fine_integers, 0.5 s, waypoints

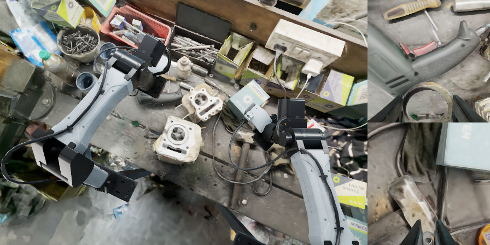R 387 -104 117, 15 27 -95, 94 -33 6, 13. L 371 275 151, 19 -2 -98, -5 -100 1, 42. Camera 184 74 844, 17 8 -98, 42 -91 0
38721,-10396,11714,-24240,-17337,-4223,1286,37122,27523,15081,31126,-779,2930,4166

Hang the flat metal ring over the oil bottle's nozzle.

45719,-18891,16104,-26031,-17856,-3226,24,47453,24319,17461,30916,-1910,3844,3028
